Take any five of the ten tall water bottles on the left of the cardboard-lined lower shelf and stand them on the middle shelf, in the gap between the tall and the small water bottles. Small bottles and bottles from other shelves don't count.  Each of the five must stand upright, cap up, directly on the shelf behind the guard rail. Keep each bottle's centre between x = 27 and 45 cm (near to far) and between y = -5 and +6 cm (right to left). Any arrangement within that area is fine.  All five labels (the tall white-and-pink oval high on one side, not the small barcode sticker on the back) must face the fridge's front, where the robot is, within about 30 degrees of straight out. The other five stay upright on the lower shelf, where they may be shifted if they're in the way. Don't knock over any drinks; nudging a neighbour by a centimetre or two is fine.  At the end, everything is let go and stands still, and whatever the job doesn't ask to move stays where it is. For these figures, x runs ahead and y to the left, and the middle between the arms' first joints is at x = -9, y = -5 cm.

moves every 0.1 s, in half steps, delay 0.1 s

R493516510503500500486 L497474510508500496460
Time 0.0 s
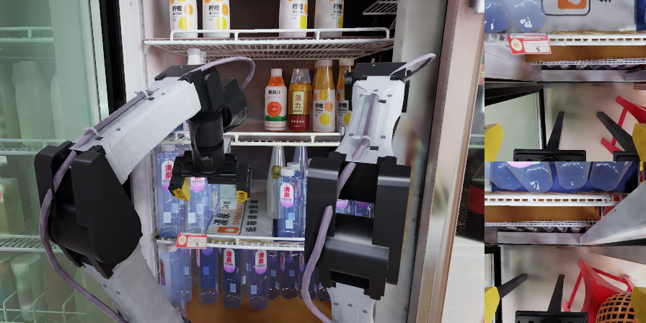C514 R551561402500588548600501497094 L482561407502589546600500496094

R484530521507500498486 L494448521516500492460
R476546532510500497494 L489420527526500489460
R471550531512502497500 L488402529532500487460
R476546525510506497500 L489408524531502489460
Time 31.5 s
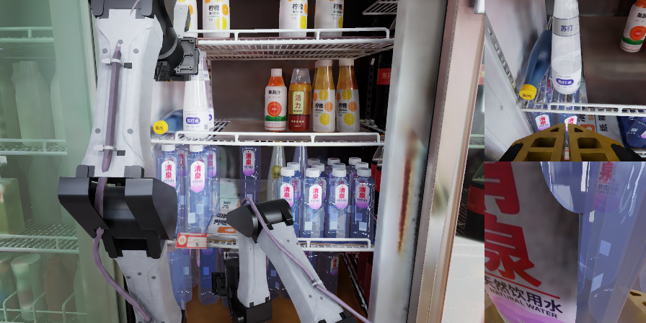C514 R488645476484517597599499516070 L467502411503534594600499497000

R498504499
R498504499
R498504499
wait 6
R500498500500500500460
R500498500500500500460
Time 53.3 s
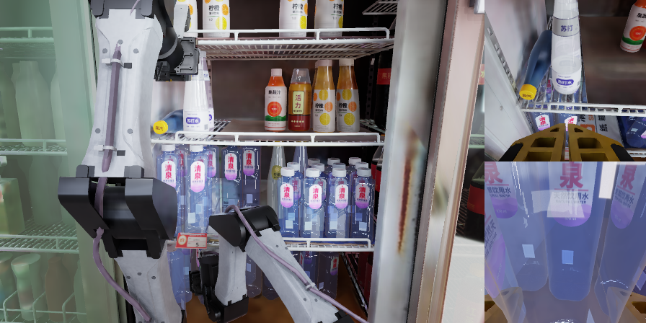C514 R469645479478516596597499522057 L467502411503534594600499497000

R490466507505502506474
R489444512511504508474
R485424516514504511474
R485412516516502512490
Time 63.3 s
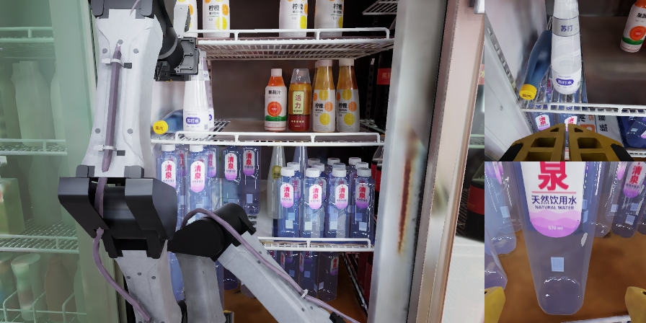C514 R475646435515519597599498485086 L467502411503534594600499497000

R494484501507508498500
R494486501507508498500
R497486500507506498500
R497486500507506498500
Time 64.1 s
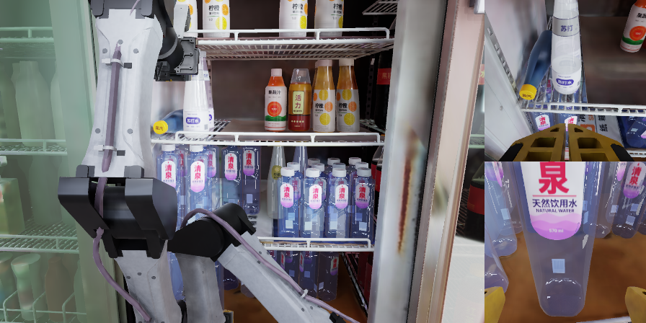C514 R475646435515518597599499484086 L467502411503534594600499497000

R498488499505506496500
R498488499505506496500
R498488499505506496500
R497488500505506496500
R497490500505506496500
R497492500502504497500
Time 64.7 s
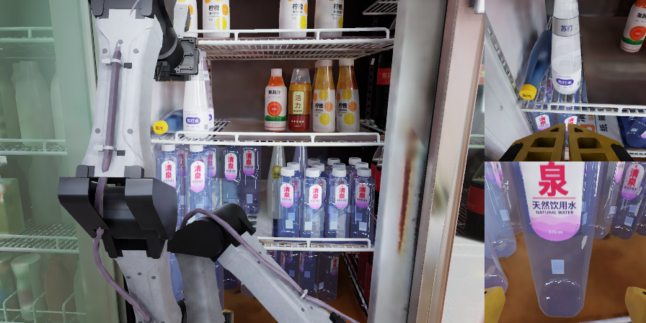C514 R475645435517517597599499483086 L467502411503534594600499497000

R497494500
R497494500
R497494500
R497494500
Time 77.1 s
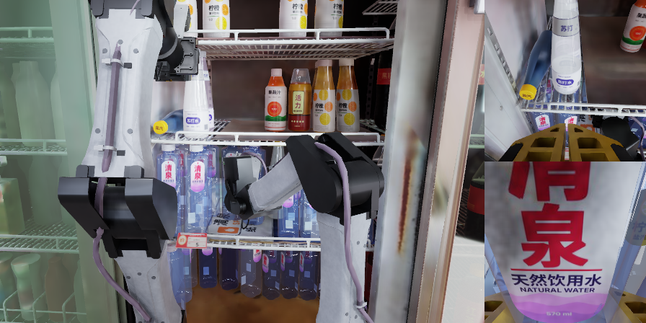C514 R504576471520515597598500480052 L467502411503534594600499497000

R498508499497500498519
R499508502497500498519
R494504485498500499514
R487490470
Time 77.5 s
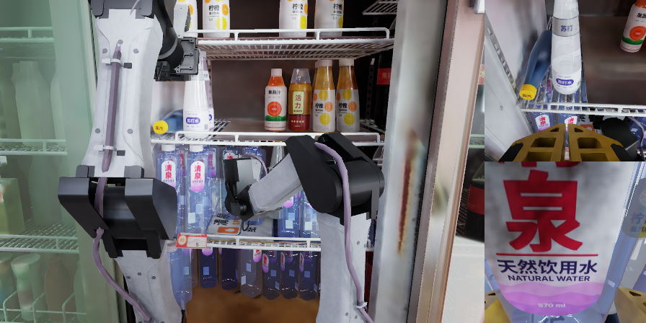C514 R505579470521517596598498479070 L467502411503534594600499497000

R485484456
R480470447506500502500
R469464444509500504500
R462468444509500504500
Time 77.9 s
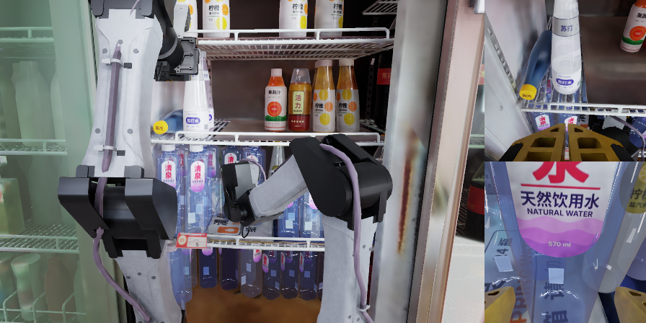C514 R502580463518519596598495482070 L467502411503534594600499497000

R462482434506496505500
R468490423506494505500
R479486439508496506500
R485490441508494506500
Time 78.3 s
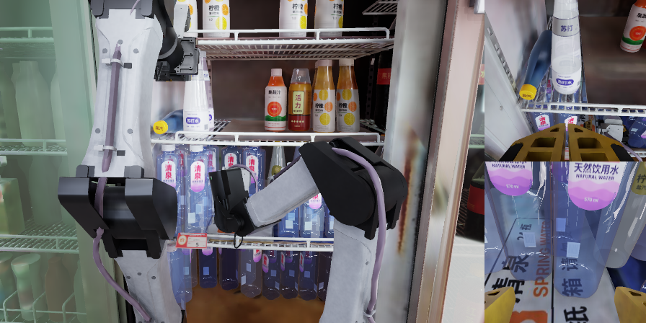C514 R496582452512519597599494489070 L467502411503534594600499497000

R487500435508490506500
R484504425508486506500
R484508428508482506500
R485516431508480506500
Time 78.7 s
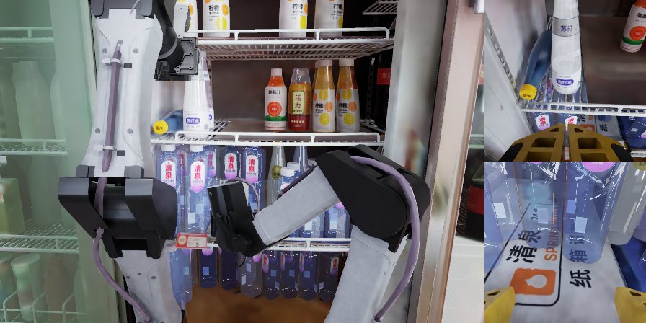C514 R495587440504519598600494497070 L467502411503534594600499497000

R485520436505480504500
R477532445502476504500
R469538451502472504500
R470526467500478503500
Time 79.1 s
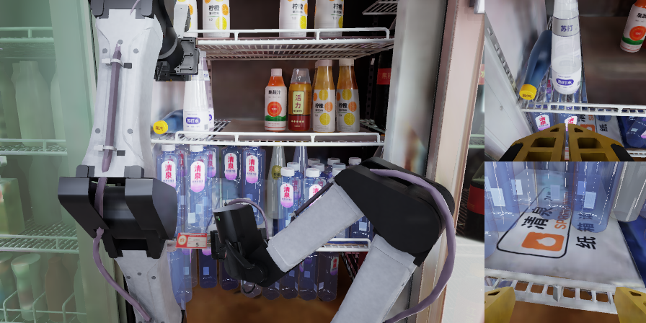C514 R494595430493519598600495508070 L467502411503534594600499497000

R463534479499474502500
R455542486498472503500
R454558488494470498500
R452566494491468496500
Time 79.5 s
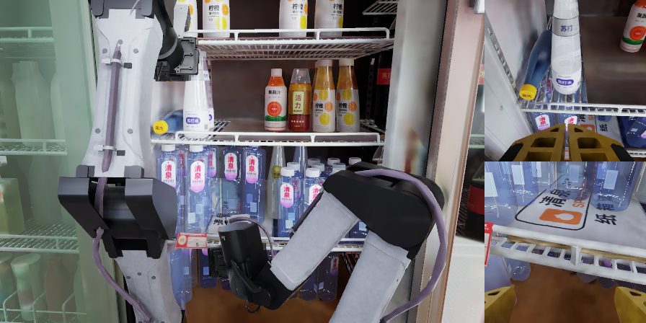C514 R491605427482522596598495520070 L467502411503534594600499497000

R448564499491466498500
R448572503491466498500
R460548503494474498500
R460548507494474498500
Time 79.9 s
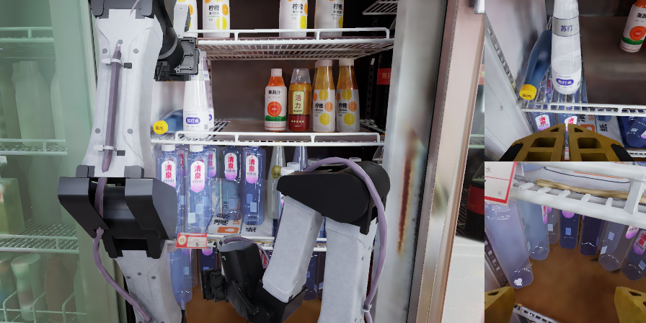C514 R486617426468529590594496534070 L467502411503534594600499497000

R454546515496472502500
R448566519494470498500
R452542514496474499500
R442530524500474503500
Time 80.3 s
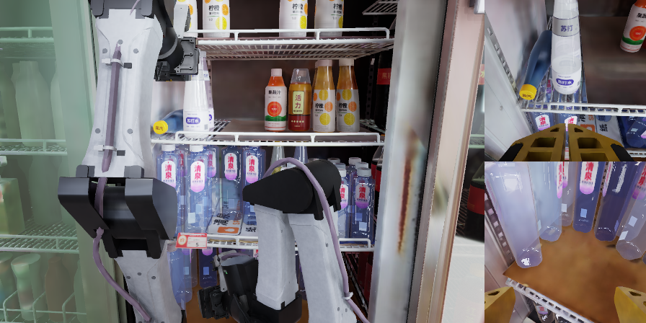C514 R483629426460536584589496545070 L467502411503534594600499497000

R433526535504472508500
R433540539502472507500
R429542541504470505500
R426532545507470508500
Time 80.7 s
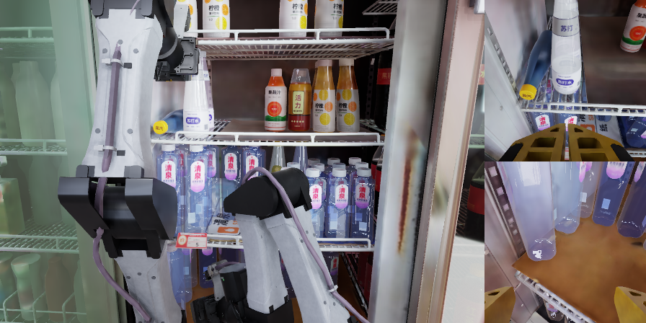C514 R476637431450536578584499554070 L467502411503534594600499497000

R429522544508472509500
R446508532510478507500
R451502528510482507500
R454500531510484507500
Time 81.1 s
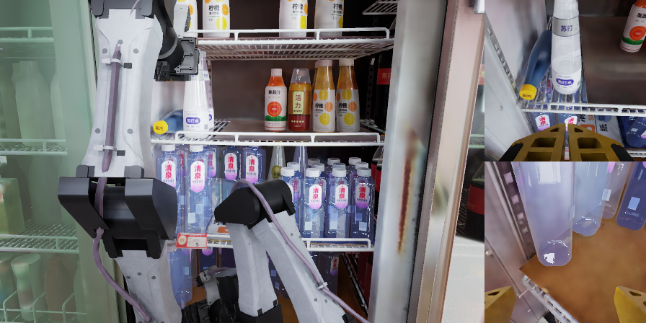C514 R469643435441535573578500563070 L467502411503534594600499497000

R456500532510486507500
R463498529511488506500
R465496526509488504500
R473494522509492504500
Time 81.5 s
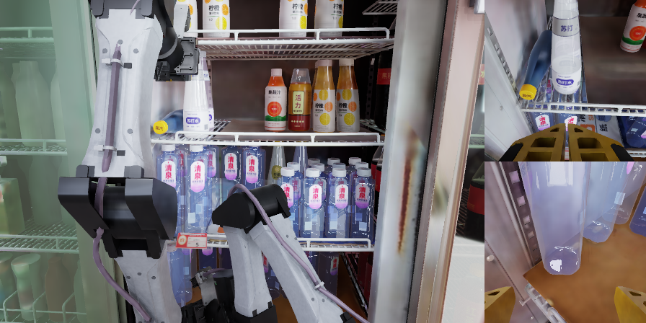C514 R465645438436533570574501567070 L467502411503534594600499497000

R473494522508492506500
R474498521506492505500
R472496524509492504500
R474496525509492504500
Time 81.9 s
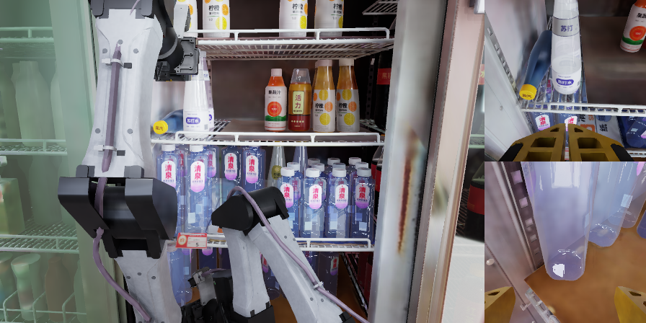C514 R463645440434532568572501569070 L467502411503534594600499497000

R477496520508494503500
R482494517508496503500
R485492514508498503500
R485492514506498502500
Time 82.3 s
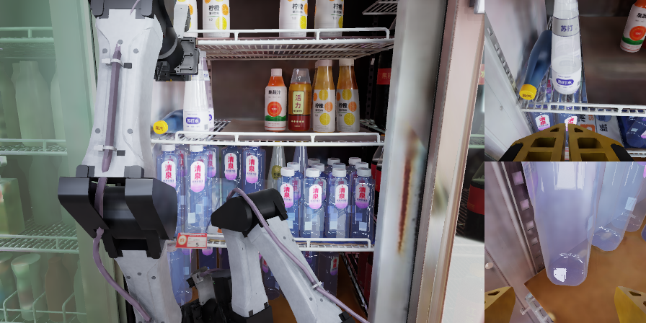C514 R462646440433532567571501571070 L467502411503534594600499497000

R486490515508498503500
R485490514508498503500
R485490514506498505500
R486490515506498505500
R486490515506498505500
R486490515508498503500
R486490515508500503500
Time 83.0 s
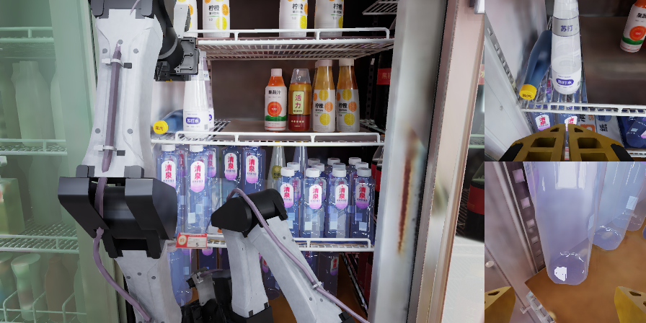C514 R462646440433532567571501571070 L467502411503534594600499497000

R485490516508500503500
R486490515508500503500
R485490516508500503500
R486490515508500503500
R486490515508500503500
R486490515508500503500
R486490515508500503500
R485490516508500503500
R489490512505500504500
R492492507
R494494505
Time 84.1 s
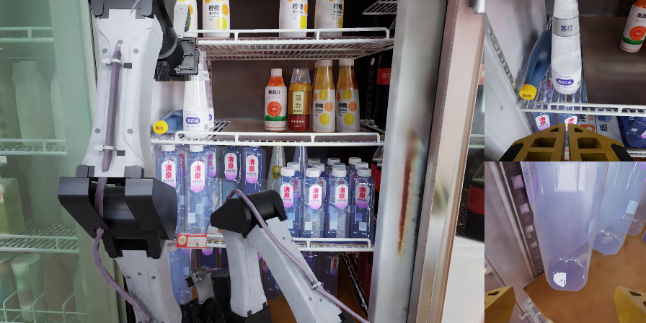C514 R461646441432530567570501571070 L467502411503534594600499497000

R494494505
R494494505
R494494505
R482494521508500506500
R468494536512500511500
R459498541510500510500
R461502538507500508500
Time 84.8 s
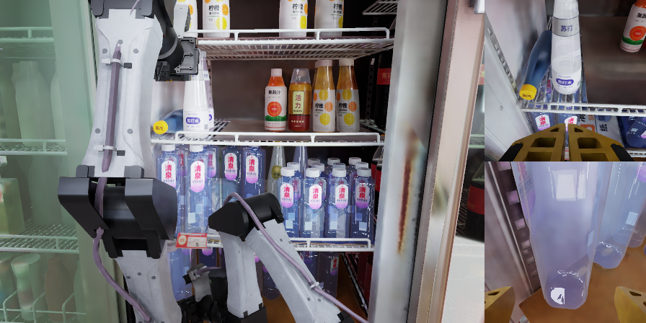C514 R457645447431523569570500571070 L467502411503534594600499497000

R470500530504500505500
R475504524502500504500
R477508518502500504500
R478508516
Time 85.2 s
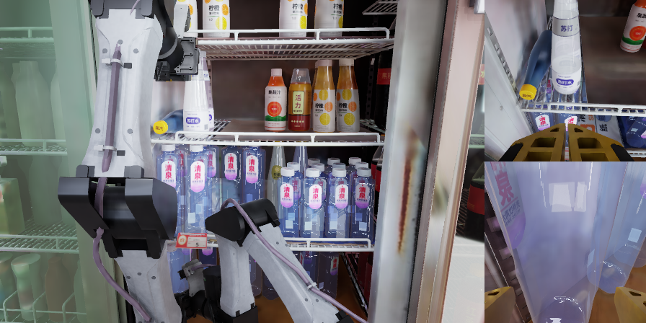C514 R452644452430518569571499571070 L467502411503534594600499497000

R482508511500500503500
R485506506
R486506505
R485506506
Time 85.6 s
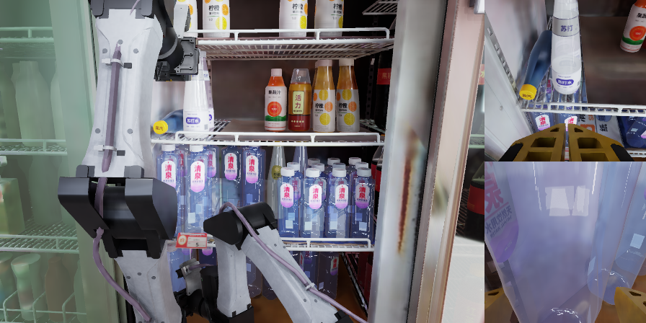C514 R451645454430516570570499571070 L467502411503534594600499497000

R481504508
R480504510
R486504505
R490506500
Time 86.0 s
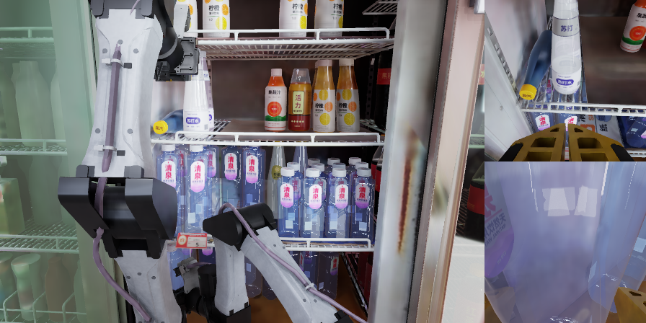C514 R449644456430516569570499571070 L467502411503534594600499497000

R492508497
R492508497
R492508497
R492508497
R495506496
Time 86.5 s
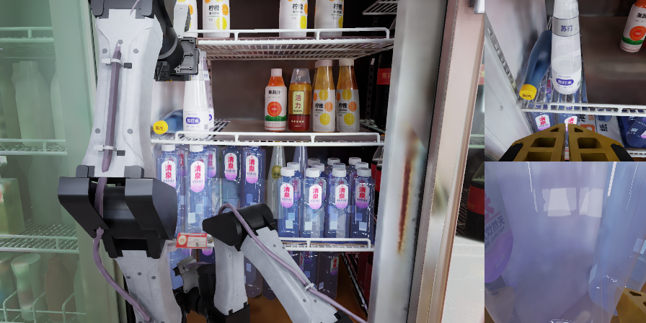C514 R448645456430516569570499571070 L467502411503534594600499497000

R497504498
R498502499
hold
hold
R498502499500500500460
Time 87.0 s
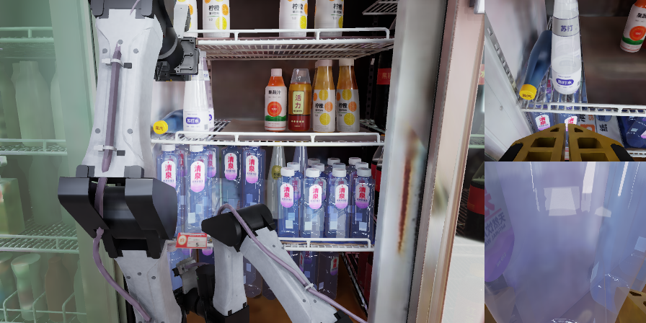C514 R448645456430517570571500571070 L467502411503534594600499497000

R498500499500500500460
R495482504503502502474
R491464508506502505477
R487444510510504510477
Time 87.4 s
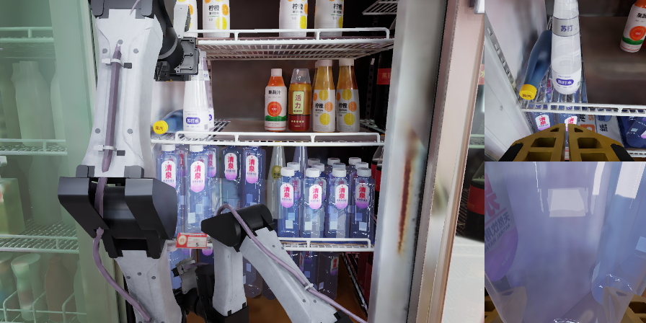C514 R448645456430517570571500571054 L467502411503534594600499497000

R484422515515502514477
R485414516515500514490
R490404517518496513490
R500404517518488513490
